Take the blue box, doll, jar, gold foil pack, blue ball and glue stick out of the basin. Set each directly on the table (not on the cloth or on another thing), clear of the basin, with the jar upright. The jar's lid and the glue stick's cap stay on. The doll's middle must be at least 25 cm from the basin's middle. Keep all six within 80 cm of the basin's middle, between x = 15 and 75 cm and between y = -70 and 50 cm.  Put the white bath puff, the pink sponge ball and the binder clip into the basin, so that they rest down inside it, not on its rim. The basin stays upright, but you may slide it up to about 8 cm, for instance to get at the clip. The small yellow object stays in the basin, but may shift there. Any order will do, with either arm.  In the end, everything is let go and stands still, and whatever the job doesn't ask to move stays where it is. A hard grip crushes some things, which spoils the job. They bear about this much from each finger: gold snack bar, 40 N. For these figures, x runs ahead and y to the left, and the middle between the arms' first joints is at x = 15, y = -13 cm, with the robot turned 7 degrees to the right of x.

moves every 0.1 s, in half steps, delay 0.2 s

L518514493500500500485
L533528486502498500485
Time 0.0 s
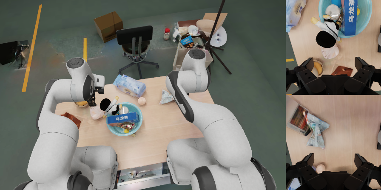C562 R555720370499600502507502400085e563638251 L431721360498600501505502400083e438638240

L564552473504496501489
L579566466506496501500
L595576460506494501500
L597580461508494499500
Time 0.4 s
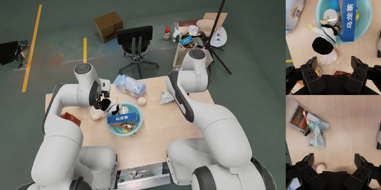C562 R555720370499600502507502400085e563638251 L441730355497600503507503400070e438640237

L592576462506494499500
L586572463506494499500
L566552473
L550540483504498501500
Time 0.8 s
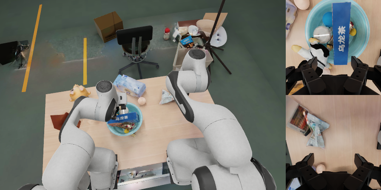C562 R555720370499600502507502400085e563638251 L460746347497600507511507401070e436641234

L523518494
L508506499
hold
hold
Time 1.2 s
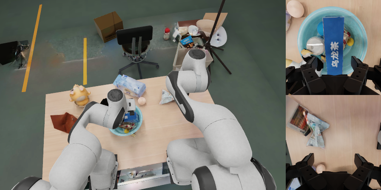C562 R555720370499600502507502400085e563638251 L466751345496600509511509401070e435640236

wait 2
L500522502
L497544504498498500500
L497578506
L498592510
L501580508
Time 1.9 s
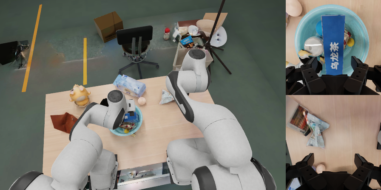C562 R555720370499600502507502400085e563638251 L465761345496600507512508401070e438636246

L501562508
L501526506502498500460
L502508502502498500460e529504499
L502498500502500500460e517506485
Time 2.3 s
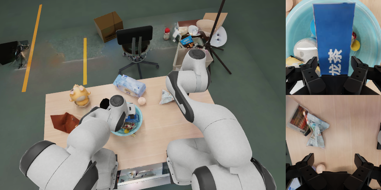C562 R555720370499600502507502400085e563638251 L465772346496600508513508401061e444632258

L500498498500500500460
L500500500500500500460
L500500500500500500460
L500502498500502500460
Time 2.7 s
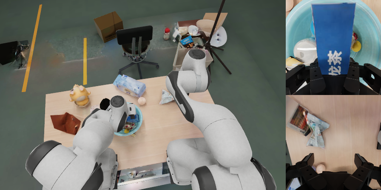C562 R555720370499600502507502400085e563638251 L465771346496600508513509401044e446632258

L500502498500500500460
L500502500500500500460
hold
hold
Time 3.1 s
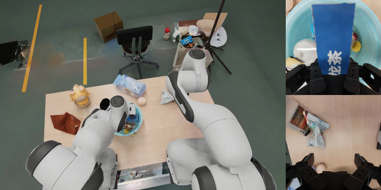C562 R555720370499600502507502400085e563638251 L465771346496600508513509401043e446632258

hold
R480506500502494502461 L500478500
R459510503503490505461 L500454500
R422520504507482507464 L500410500
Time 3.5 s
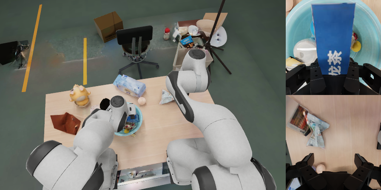C562 R554720370499600502508502400082e563638251 L465771346496600508513509401043e446634253

R404526505509476508473 L504384499
R385530505510472510482 L498368498500498498490
R381532507510472510491 L494366499498494498490
R379532508510472510500 L455402500497466495490
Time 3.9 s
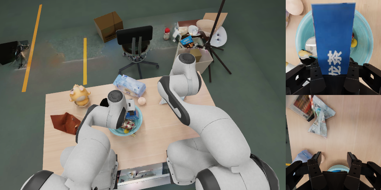C562 R535725371493599507525509404046e566637253 L465750346497600509514509401043e444641236

R379534508511472508500 L420434502496438491490
R379532508513472508500 L394480499496428491490
R379532508515470509500 L399494496498426491490
R379530508515470509500 L406502491495426493490
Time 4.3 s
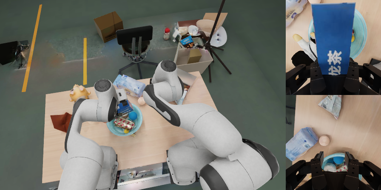C562 R510731372485598513544518412046e567634262 L451736346500600505550504414043e449648226

R380532511513472508500 L405498487496426491490
R378532510515472507500 L406496481494426491490
R376530510515472507500 L407498477493426493490e565500536
R385528507515474507500 L408500471491426494490e563496546
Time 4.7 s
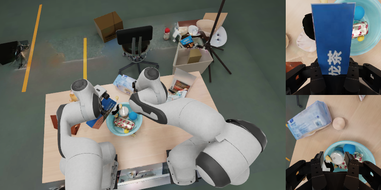C562 R481738373475595520563532429046e560630277 L429737343505600502592496461043e463649231

R395526509513476506500 L408498467489424494490
R421522510511482504500 L413498462489426494490
R440516505510488502500 L412496459487426496490
R475506506504496501500 L413498452486426497490
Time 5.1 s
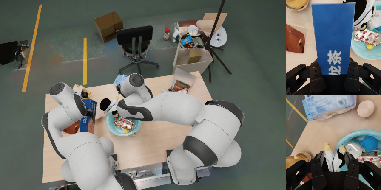C562 R463743374468592523572539442046e553630288 L413738337509600499599491511043e472648240

R493502503 L412498445487426496490
L415498440486426497490
L417498434484426497490
L417522434484432499490
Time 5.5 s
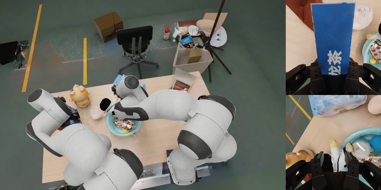C562 R459744375468591525572541444046e550630291 L395739325514599496577492563043e475643255

L416546436484438499490
L429588453490460500490
L444608471494482501490
L460616487498494502490
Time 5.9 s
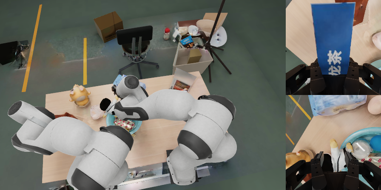C562 R459744375468591524572541444046e550630291 L379749312518598493543499590043e465636270

L463610489
L469580492
L477558494
L488520500
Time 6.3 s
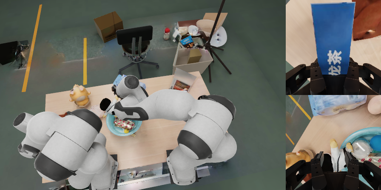C562 R459744375468591524572541444046e550630291 L372772309518598492540500592043e444630279

L494502501
L498492502
L498494502
L498496500
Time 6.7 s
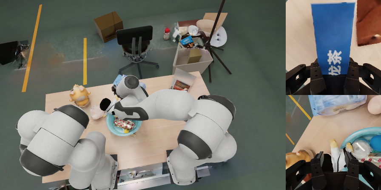C562 R459744375468591524572541444046e550630291 L371775309518598492540500591043e436629281

L498496502
L498496500
hold
hold
hold
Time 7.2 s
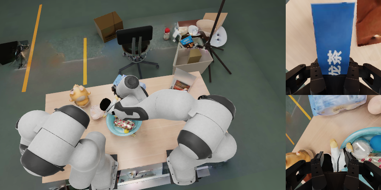C562 R459744375468591524572541444046e549630292 L371774309518598492540500592043e436629281

hold
R493520507 L500514500
R483540515 L500530500
R471570525 L500536502
R468582531 L498530502
R471572525 L496514499
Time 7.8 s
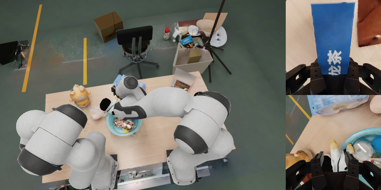C562 R457752377468592524573540444046e545632299 L371779309518598492540500592043e433630282

R478554518 L496512499
R488520508502500500460 L498508500500500500527
R496502501502500500460 L498504502500500500527
R500494500502500500460 L498500500500500500527
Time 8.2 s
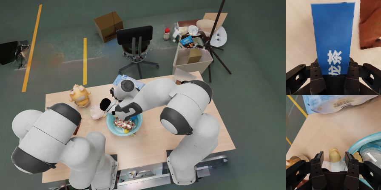C562 R452764381468592524573540444043e538636311 L371781309518598492540500592043e429630283

R502496498500500500466 L500500500500500500519
R502498498500500500475 L502502498500500500510
R502498498500500500478
R500498498500500500479
